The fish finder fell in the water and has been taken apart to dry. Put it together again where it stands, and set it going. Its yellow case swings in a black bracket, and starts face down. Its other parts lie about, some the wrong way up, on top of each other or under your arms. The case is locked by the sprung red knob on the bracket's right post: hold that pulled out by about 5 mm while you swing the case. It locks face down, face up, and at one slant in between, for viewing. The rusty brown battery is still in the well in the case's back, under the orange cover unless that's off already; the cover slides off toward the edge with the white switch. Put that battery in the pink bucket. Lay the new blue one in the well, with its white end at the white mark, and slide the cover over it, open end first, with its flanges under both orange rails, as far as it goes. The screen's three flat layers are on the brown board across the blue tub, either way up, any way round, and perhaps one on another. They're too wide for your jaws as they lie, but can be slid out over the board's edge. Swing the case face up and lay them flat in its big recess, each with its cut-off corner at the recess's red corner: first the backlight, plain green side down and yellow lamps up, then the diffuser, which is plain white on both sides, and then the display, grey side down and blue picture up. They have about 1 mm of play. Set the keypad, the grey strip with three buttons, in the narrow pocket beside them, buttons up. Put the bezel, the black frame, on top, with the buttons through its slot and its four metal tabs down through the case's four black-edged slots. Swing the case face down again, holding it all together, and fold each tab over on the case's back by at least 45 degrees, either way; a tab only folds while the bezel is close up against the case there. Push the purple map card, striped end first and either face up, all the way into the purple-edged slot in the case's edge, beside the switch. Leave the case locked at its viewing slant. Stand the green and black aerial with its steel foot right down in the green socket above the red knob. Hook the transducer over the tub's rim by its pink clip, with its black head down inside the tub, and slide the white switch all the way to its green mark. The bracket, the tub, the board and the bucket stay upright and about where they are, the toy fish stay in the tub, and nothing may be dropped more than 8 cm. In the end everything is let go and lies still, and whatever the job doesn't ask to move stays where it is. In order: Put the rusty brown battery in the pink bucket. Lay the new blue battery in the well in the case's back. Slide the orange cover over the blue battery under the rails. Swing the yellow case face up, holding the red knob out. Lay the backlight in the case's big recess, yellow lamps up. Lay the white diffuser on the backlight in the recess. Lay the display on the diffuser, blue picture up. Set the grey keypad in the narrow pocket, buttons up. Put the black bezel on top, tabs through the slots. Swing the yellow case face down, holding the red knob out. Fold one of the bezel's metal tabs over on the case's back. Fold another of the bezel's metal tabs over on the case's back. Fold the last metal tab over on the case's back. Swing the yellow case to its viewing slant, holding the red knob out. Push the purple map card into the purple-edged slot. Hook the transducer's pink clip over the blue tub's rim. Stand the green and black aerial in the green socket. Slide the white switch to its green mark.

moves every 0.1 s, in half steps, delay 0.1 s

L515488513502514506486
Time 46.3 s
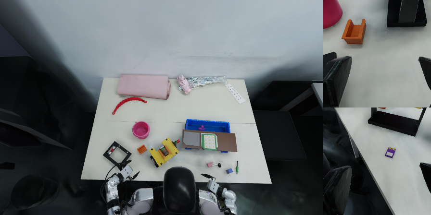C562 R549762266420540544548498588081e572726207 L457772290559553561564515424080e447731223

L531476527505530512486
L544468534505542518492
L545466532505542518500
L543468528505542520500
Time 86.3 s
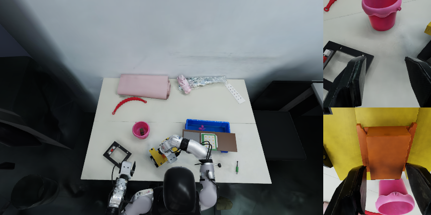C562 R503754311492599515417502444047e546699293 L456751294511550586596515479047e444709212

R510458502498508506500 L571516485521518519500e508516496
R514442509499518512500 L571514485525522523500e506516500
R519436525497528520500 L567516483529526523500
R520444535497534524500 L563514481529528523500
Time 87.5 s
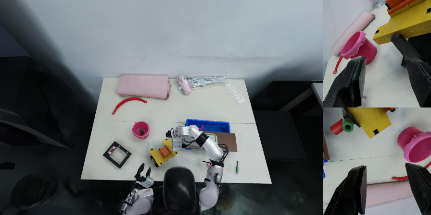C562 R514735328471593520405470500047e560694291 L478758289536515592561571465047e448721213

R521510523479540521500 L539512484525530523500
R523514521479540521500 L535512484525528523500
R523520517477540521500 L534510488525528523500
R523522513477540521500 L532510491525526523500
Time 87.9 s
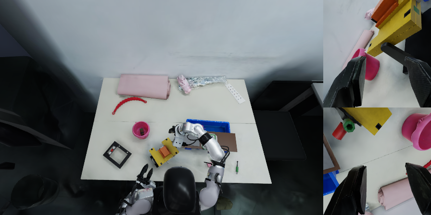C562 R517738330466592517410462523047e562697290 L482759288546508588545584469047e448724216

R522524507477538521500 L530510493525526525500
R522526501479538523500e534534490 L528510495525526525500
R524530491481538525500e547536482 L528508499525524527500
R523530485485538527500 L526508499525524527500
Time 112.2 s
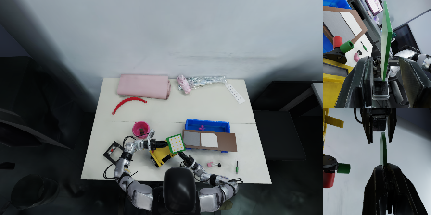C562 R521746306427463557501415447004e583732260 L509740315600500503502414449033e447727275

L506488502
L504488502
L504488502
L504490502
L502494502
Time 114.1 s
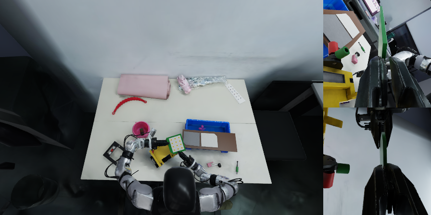C562 R521745306427463557502415447004e584732260 L511738316600499502501414449006e448726277

L500502500500500500495
hold
hold
R512508491498500498529
R523514483498500498529 L500500500500500500490
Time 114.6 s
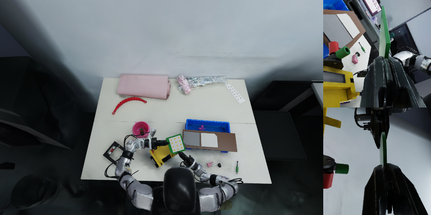C562 R522746305427464557501415447019e585731259 L511738316600499502500414449004e447726276

R529512471500492492521 L479494485510504508497
R524504465501482486500 L459486468521508513498
R515496469503474478500 L452482446523520513498
R501486474503470478500 L461480432520530509498
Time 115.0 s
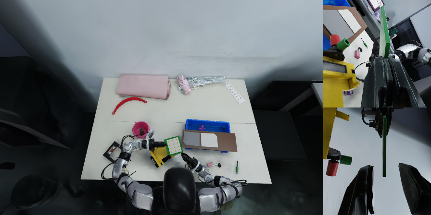C562 R527746301418470549497416445031e588726258 L504736310600506495502419441004e444723273

R495490482501476484500 L475486443512528507498
R495494484497480484500 L485492437510526508498
R495494484497480484500 L495492428508524506498
R497490484499480482500 L496490416508526506498
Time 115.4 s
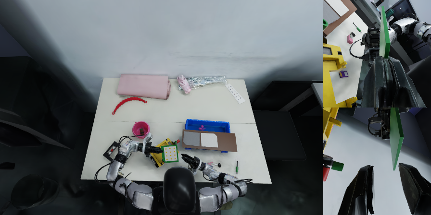C562 R526744299411478539496417444031e590719259 L501735299598510481496422438004e440719270

R497488482501476480500 L500486446506518502498
R497486482501472476500 L501488476504510498498
R497486480501468472500 L500494498
R497486480501468472500 L498496502
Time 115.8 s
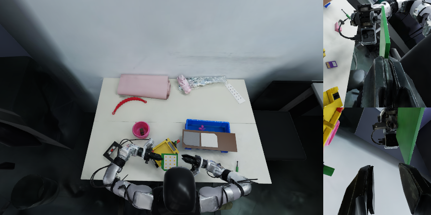C562 R526740296403490523494420441031e592712260 L501734292596511473491423437004e438717267

R497486480501468472500
R497484480501470472500
R499484482501470470500
R499484482501470470500
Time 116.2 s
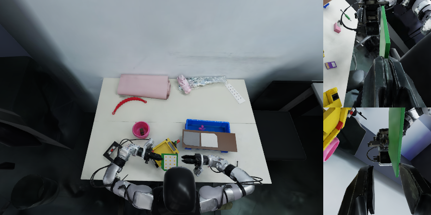C562 R525737292400510501492423437031e592704262 L501734293596511473491423436004e438717267

R489486482501470472500
R479490483499474476500
R481494489499484484500
R482498495500494492500
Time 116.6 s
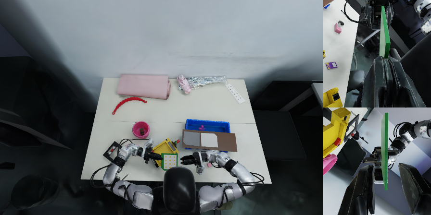C562 R523736289404523487491424435031e591701263 L501734293596511474491424436004e438717267

R482500501
R480498503
R482496505
R482494507
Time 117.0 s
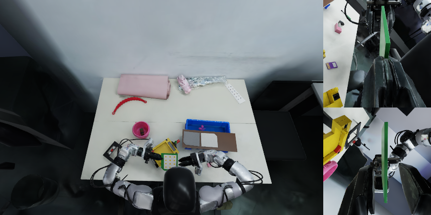C562 R521737288405526485490425435031e590701265 L501734293596511474491424436004e438717267

R482494507
R484494505
R486494505
R490492506
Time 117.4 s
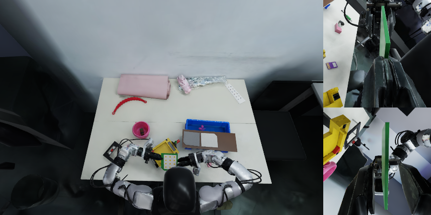C562 R518738288404526486490425434031e590702266 L501734293596511474491424436004e438717267

R492492506
R496492508
R496490506
R496490506
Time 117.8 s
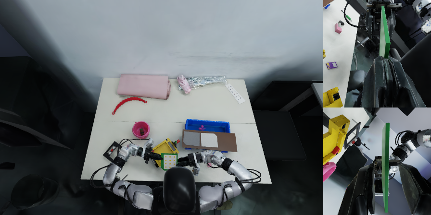C562 R518738288404526486490425434031e590702266 L501734293596511474491424436004e438717267

R496490508
R498494506
R500496506
hold
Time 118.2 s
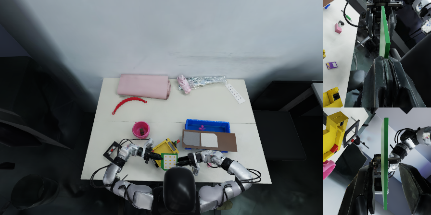C562 R517737288404524487490425435031e590703266 L501734293596511474491424436004e438717267

hold
hold
hold
hold
R500498500500498502469
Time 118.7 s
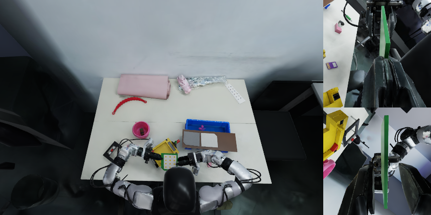C562 R518737289404524487490425435031e590703266 L501734293596511474491424436004e438717267

R500498498500498502469
R500498498500498500482
hold
hold
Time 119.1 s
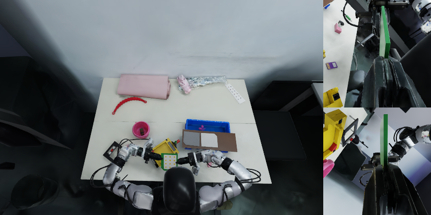C562 R517736289404523486491425435004e590703266 L501734293596511474491424436004e438717267

hold
L484500505500498500529
L468498509500498500529
L461500514510494506521
L463502516519490511505
R492514510492510508497 L475504515529484515500
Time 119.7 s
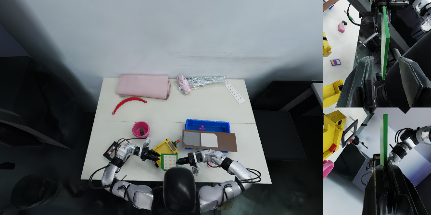C562 R517736288404523486491424435004e590704267 L495734295596515478496426433032e436714265

R483526517483520517497 L491506512533484515500
R477534525477528523497 L497504512535484518500
R477532527477530523497 L497500512535484518500
R479530525477530521497 L489496515533486523500
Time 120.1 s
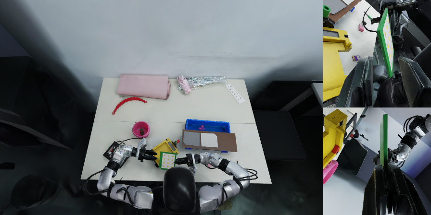C562 R513742291401510498493416447004e589710267 L492736297594532494514442420032e434708259

R481528523477532519497 L483494515533490525500
R483526521477532517497 L477492517531492529500
R485524521477534517497 L471494515529494531500
R485524519477534515497 L471494515529496529500
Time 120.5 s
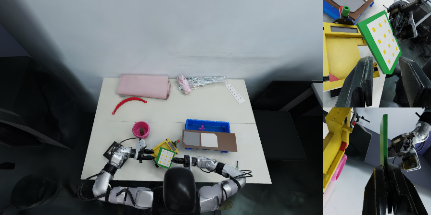C562 R510746294401501514493409459004e587717267 L487736299588548504527458413032e433702255

R485524517477534515497 L475494517533498527500
R483522515477532515497 L479494519537500524500
R483520513475532515497 L479492523543500526500
R485520513475532513497 L477498523543500528500
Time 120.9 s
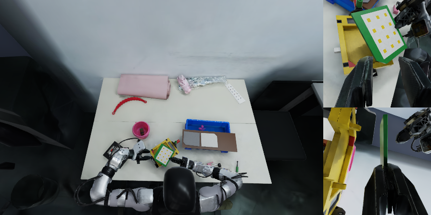C562 R508750297406497534494404473004e586724265 L483736301580558514532478408032e433698251

R486520511474532511497 L473508519539498528500
R490510506484520509497 L481506513527498521500
R490508504486518507497 L488504509513498511500
R490508502486518507497 L494502504504498504500
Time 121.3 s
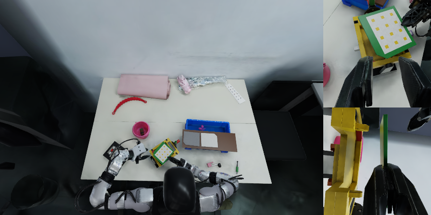C562 R506754300413497550495401486004e583731262 L481737303573564525534498406032e432702248

R486510501482518509497e485534477 L494504502
R492504498488512507497e491524482 L494504500
R492502500490510504497 L496504500
R490502500490512504497 L496504500
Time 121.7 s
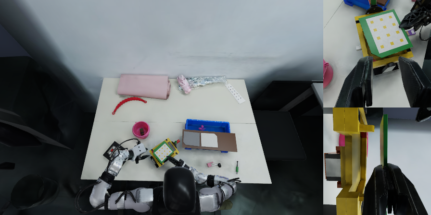C562 R505755301418499557496400493004e582734260 L480737303572564525534498406032e432702248

R488506497486514507497
R490508496486514507497
R492504496492508506497
R492498492496502504497
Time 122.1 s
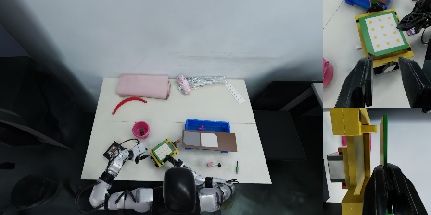C562 R504756302423501564499400500004e580737259 L480737303572564526535498406032e432702248

R494498492
R494498490
R491498488
R494496490
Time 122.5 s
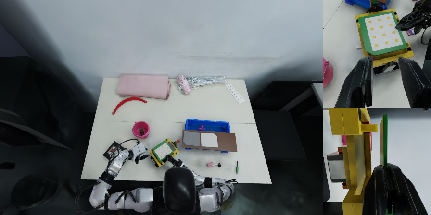C562 R504756302424501565499400500004e579737259 L480737303572564526535498406032e432702248

R494498490
R496500492
R498502494
R498500496
